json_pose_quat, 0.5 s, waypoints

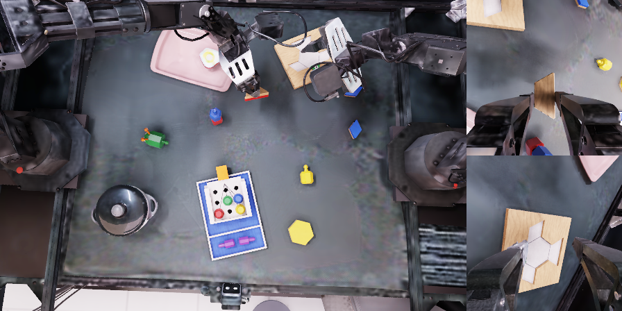R 223 -164 89, 25 54 -80, 65 52 55, 49. L 150 -32 89, -28 -50 -82, -84 -29 46, 25. Camera -104 4 708, 15 1 -99, 4 -100 0
{"right": {"position": [0.223, -0.164, 0.089], "rotation": [0.011, 0.376, 0.872, 0.313], "gripper": 0.049}, "left": {"position": [0.150, -0.032, 0.089], "rotation": [0.301, 0.803, -0.513, 0.020], "gripper": 0.025}}

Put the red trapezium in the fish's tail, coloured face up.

{"right": {"position": [0.196, -0.134, 0.096], "rotation": [0.131, 0.251, 0.860, 0.425], "gripper": 0.050}, "left": {"position": [0.157, -0.017, 0.097], "rotation": [0.435, 0.773, -0.457, -0.061], "gripper": 0.014}}
